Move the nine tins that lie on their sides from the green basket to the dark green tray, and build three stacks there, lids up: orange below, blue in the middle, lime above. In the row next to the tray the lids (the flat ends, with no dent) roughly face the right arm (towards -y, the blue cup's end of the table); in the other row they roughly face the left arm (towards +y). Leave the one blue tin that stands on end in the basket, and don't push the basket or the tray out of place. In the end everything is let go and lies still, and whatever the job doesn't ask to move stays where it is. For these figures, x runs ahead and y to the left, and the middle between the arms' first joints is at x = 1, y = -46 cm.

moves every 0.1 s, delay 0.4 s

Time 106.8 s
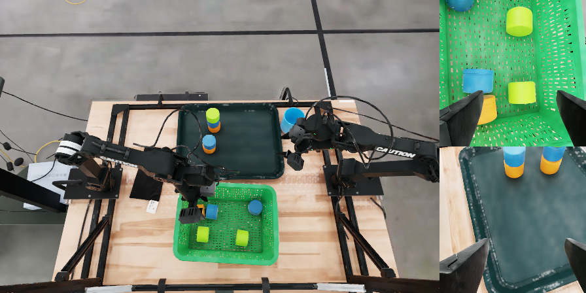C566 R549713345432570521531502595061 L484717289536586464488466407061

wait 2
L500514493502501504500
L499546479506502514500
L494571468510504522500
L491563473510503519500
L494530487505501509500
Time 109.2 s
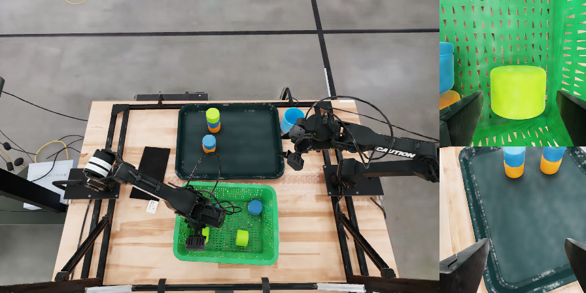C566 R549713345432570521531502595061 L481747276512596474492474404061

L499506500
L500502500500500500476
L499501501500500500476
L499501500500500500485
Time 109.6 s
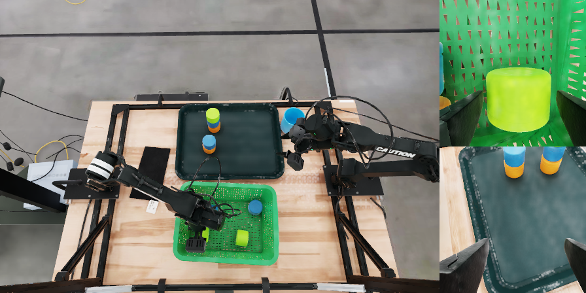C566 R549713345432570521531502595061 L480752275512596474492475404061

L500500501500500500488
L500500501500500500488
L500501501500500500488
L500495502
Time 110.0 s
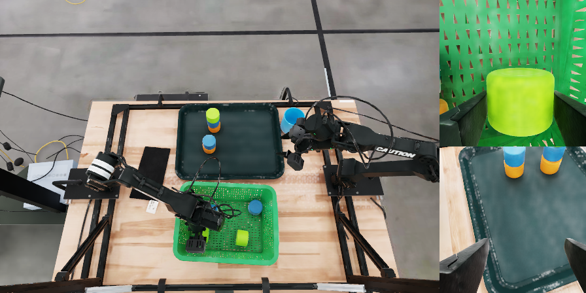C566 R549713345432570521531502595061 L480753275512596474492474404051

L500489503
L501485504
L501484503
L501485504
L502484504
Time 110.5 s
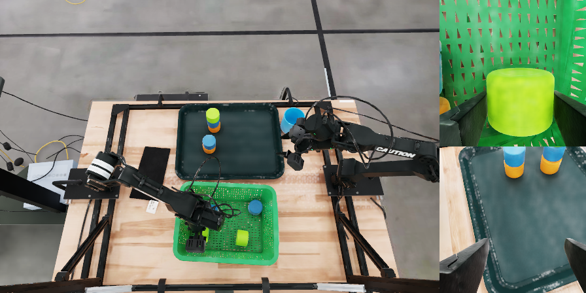C566 R549713345432570521531502595061 L480752275512596474492475404051

L501484504
L500485503
L500485503
L501486504
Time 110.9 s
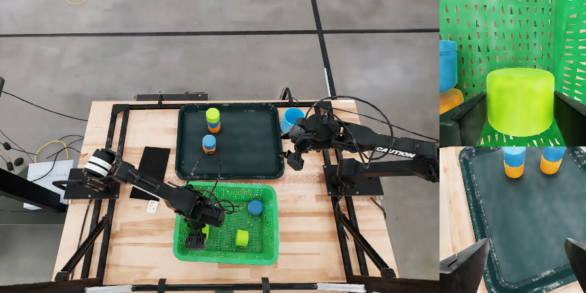C566 R549713345432570521531502595061 L481746277512596474492475404051

L501486503497493500490
L501486503495485501490
L501486503493480502490
L501485502493481502490
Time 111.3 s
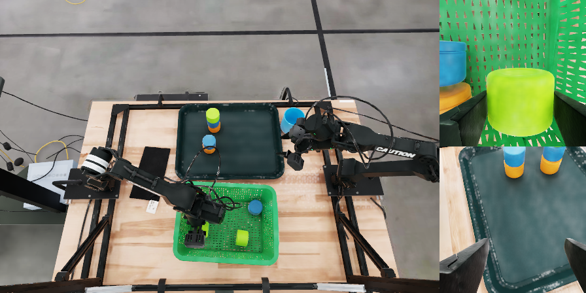C566 R549713345432570521531502595061 L481741278512596474492475404051

L500486502493481502490
L500486502493481501490
L501486502493480501490
L501485502492480502490
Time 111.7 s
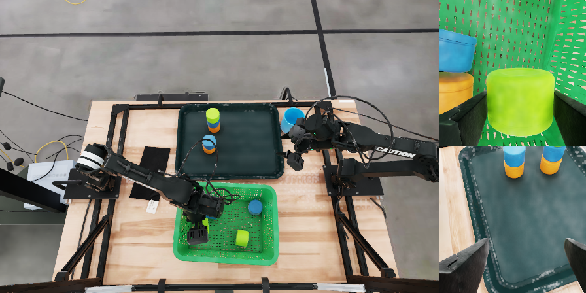C566 R549713345432570521531502595061 L481736280516595472509470405051

L500485502492481502490
L500486502493481502490
L500486501493481502490
L501485500493480501490
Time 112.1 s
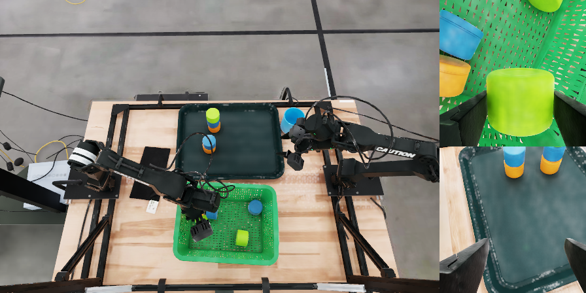C566 R549713345432570521531502595061 L482730280522592469534463414051

L501485500493480501490
L500485500493481502490
L500486501493481502490
L501485500493480501490
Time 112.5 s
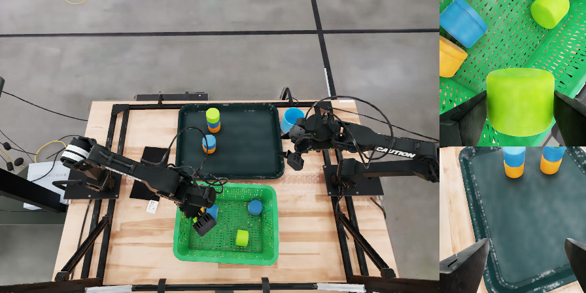C566 R549713345432570521531502595062 L482723281530590467559455433051

L500491500496488501490
L500496500498496500490
hold
hold
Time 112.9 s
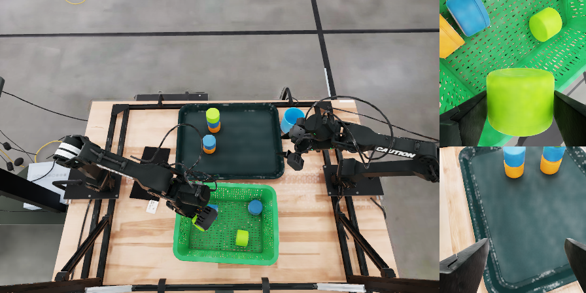C566 R549713345432570521531502595062 L483718282537587469576452455051

hold
hold
L501500502500499501490
L505502509497494501490
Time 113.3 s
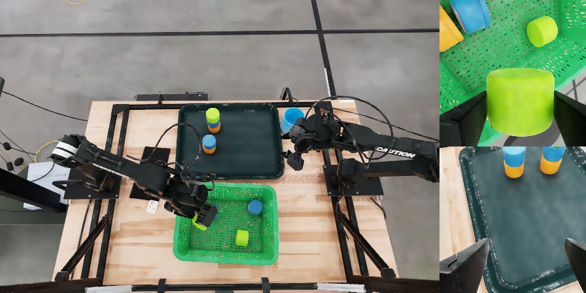C566 R549713345432570521531502595062 L483716282539587470579451462051

L510501519494487501490
L514503529490480503490
L516503538488475503490
L517504547485471503490
L516505553483468503490
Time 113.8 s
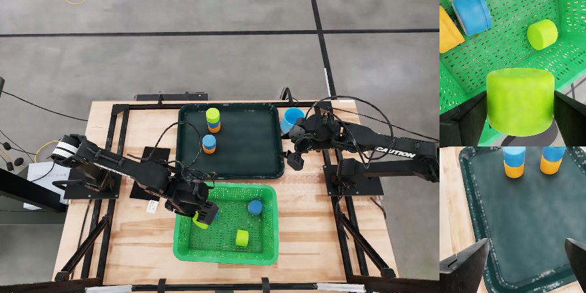C566 R549713345432570521531502595062 L483716283540587470580451465051

L514504559481465503490
L511503564480463502490
L507503567479463501490
L502504567478464500490
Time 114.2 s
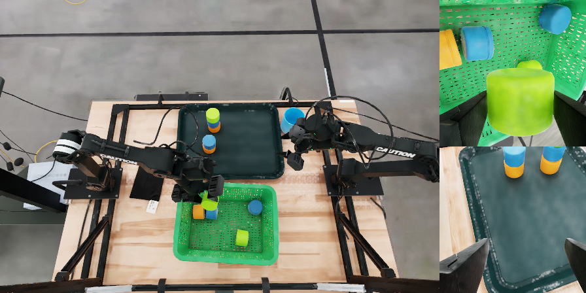C566 R549713345432570521531502595062 L489718298546584471588452501051

L498503566478465499490
L493502563479466499490
L490502560480468498490
L487502553482472497490
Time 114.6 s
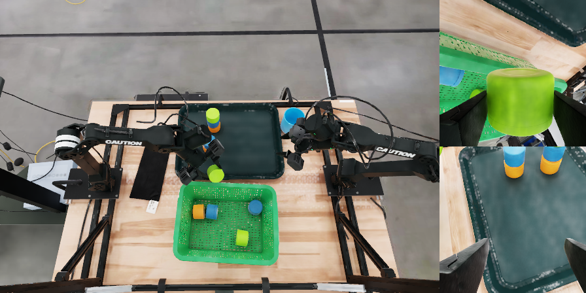C566 R549713345432570521531502595062 L494720323558578477574462555051

L486501545485477497490
L487501536487481498490
L490500526491486498490
L494500515494492498490
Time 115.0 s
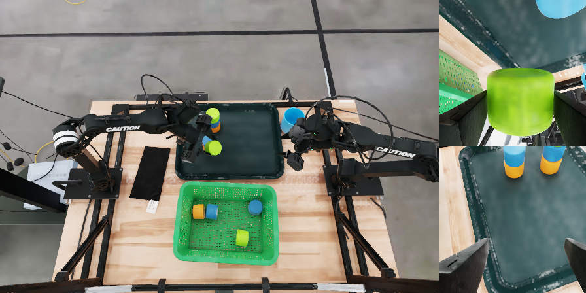C566 R549713345432570521531502595062 L490722351569571487532485594051

L498500506498497499490
hold
hold
hold
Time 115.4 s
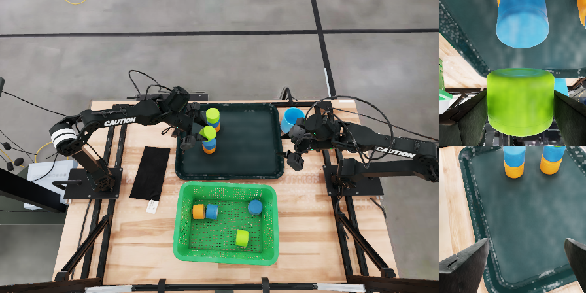C566 R549713345432570521531502595062 L485722364574567495507500600051

hold
hold
hold
hold
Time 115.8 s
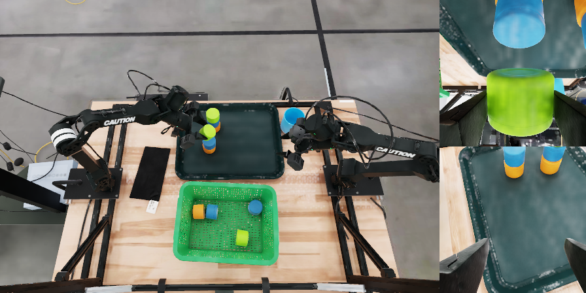C566 R549713345432570521531502595062 L485722365574567495506501600051

L500503500500500492490
L501507500499500484490
L501510498498500480490
L501509499498500479490
L501509500499500480490
L500510499499501480490
L500509499499500483490
L500509500499500486490
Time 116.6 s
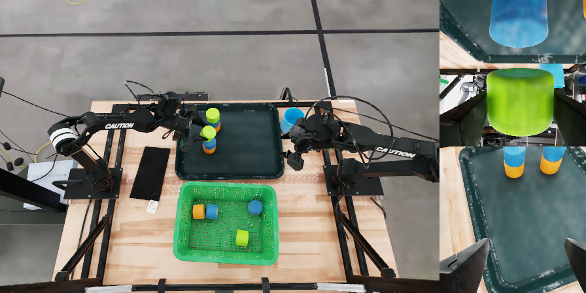C566 R549713345432570521531502595062 L486725365587550495506501600051

L500509500499500493490
L500509499
L500508499
L501507500
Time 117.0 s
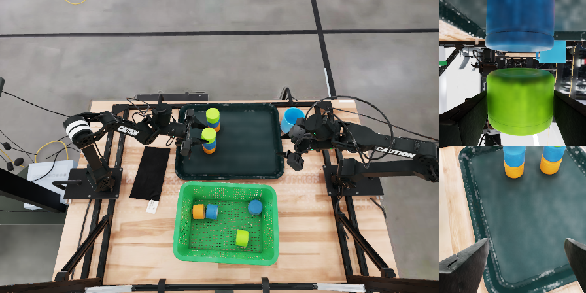C566 R549713345432570521531502595062 L486728365597526495505501600051

L500503500500500500514
L500500501500500500512
L500501500500500500509
hold
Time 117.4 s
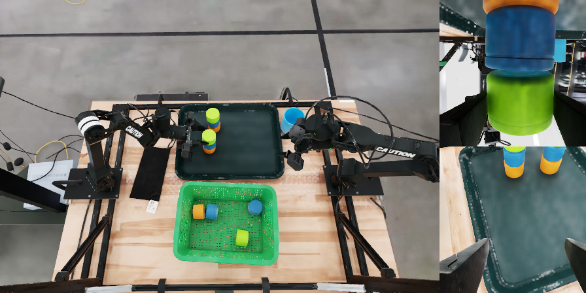C566 R549713345432570521531502595062 L486731365597522495505502600051

hold
hold
L499494501500500502500
L499488501500500503500
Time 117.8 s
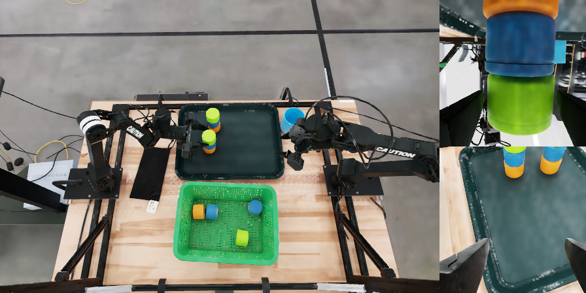C566 R549713345432570521531502595062 L486732365597522494505502600061

L499491500
L499491499501500508500
L498489500502500516500
L498492500501500513500
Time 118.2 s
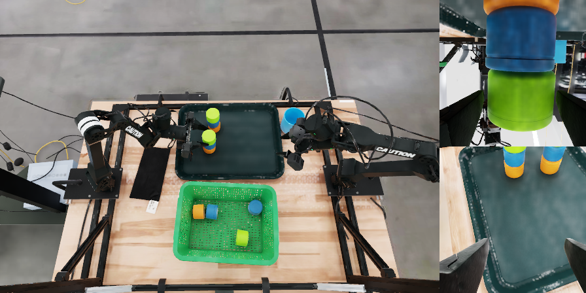C566 R549713345432570521531502595062 L486731365597523494505502600061

L497491501501500512500
L495490500501500516500
L496492499501501512500
L494493501502500512500
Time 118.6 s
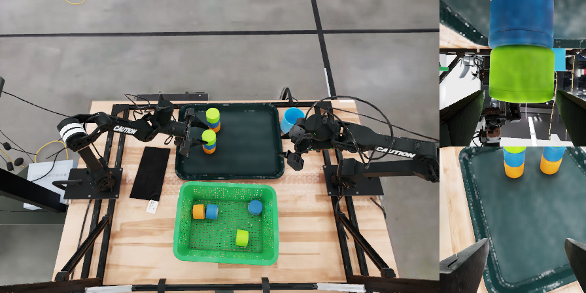C566 R549713345432570521531502595062 L485727365593537494506501600061

L492491500501500516500
L494493499501500512500
L498497500500500504500
hold
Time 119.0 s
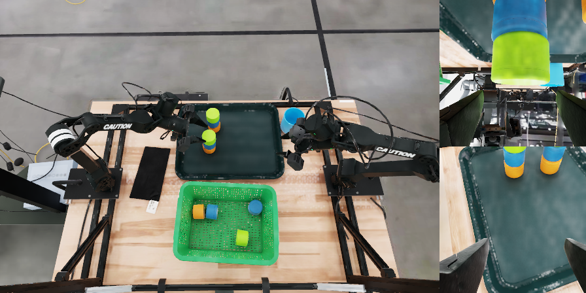C566 R549713345432570521531502595062 L484725365586551494506501600061

hold
hold
hold
hold
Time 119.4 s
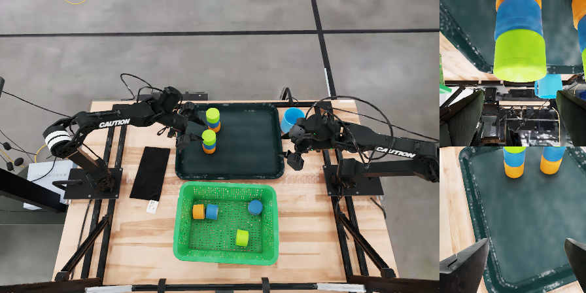C566 R549713345432570521531502595062 L482722365578563495506501600061

L499499497501500500500
L493495491503499501500
L485490483505498503500
L476486477508498504500
L469486473510498505500
L463488472511497505500
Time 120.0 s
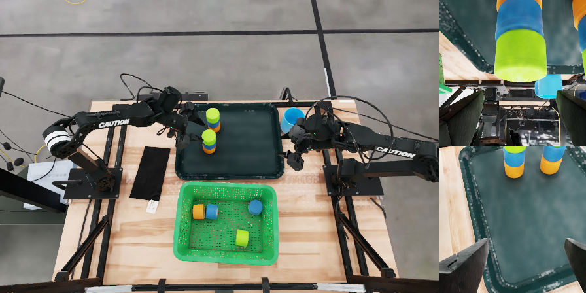C566 R549713345432570521531502595062 L481721364578563495506500600061

L459491475512496505500
L457494478512496505500
L459497482511497504500
L464500487509497503500
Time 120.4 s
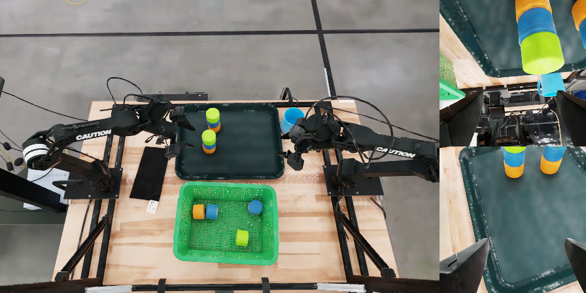C566 R549713345432570521531502595062 L473716356575566503505491599061

L472501492507498502500
L482501496505499501500
L493501499
hold
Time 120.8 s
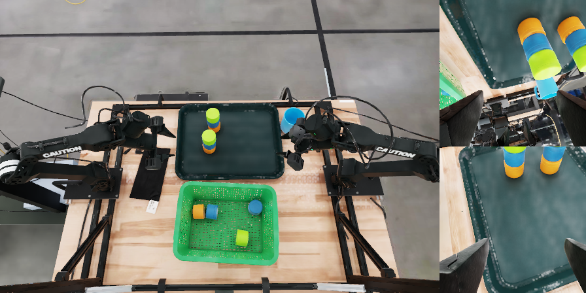C566 R549713345432570521531502595062 L455713346570570518502473596061

hold
hold
hold
R500499500501499500500
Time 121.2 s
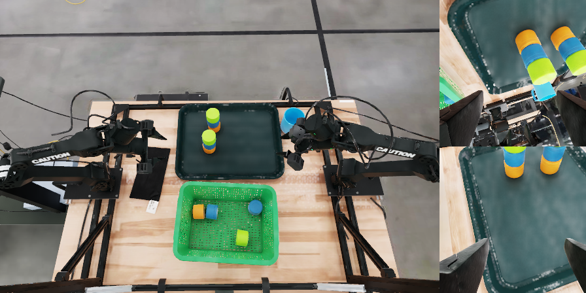C566 R549713345432570521531502595062 L449713345568569523501468595061

R498498500502498500500
R496497500504497499500
R494497500506495498500
R492498499507493497500
R490497500509491496500
R488496499511489496500
R486495499513488496500
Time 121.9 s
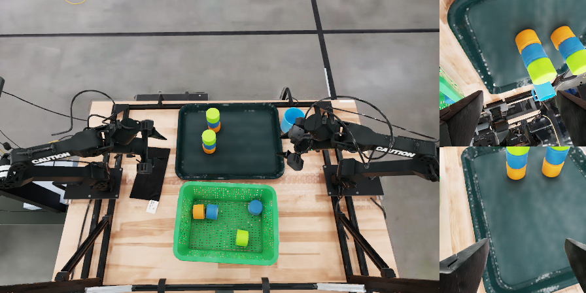C566 R548712345432570521528499596062 L449713345568569523501468595061

R483495498514487495500
R481495498515486494500
R480495497516484494500
R478496496518483493500
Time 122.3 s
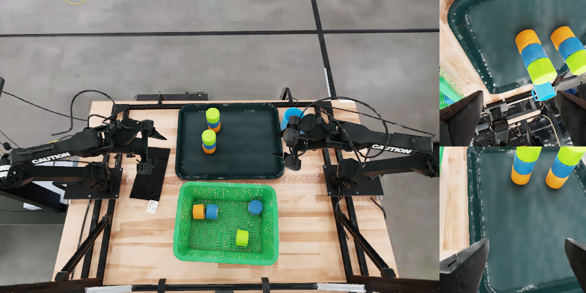C566 R543711345432570521515485598062 L449713345568569523501468595061

R476496495519482493500
R474497494520481493500
R473497492521480493500
R472498491522480493500
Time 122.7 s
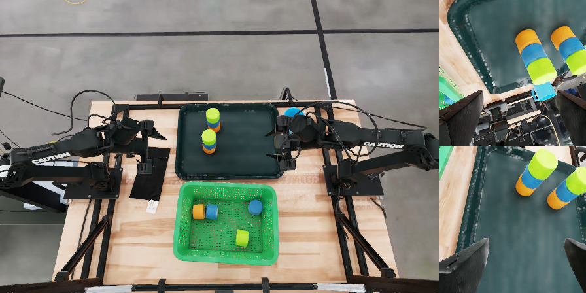C566 R536709344433571522492464593062 L449713345568569523501468595061

R471500490522480492500
R469501487523479492500
R469503485523478492500
R469504484524478492500
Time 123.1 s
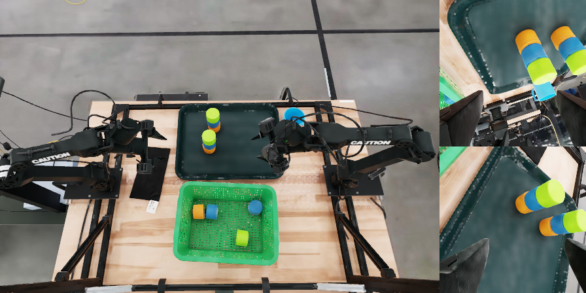C566 R525708341433571523464443574062 L449713345568569523501468595061

R469505483524478492500
R469506481524478492500
R469508479524478492500
R470508477524478492500
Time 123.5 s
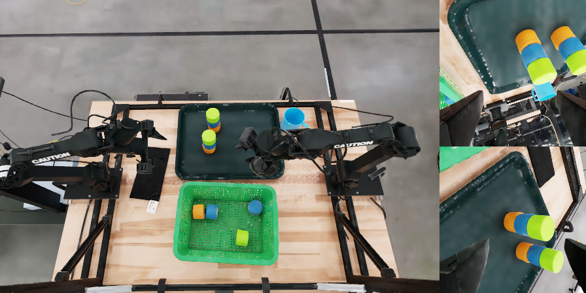C566 R513709335433571524440430539062 L449713345568569523501468595061

R471510475524478492500
R473511474523479493500
R475513474523480493500
R476513473523480493500
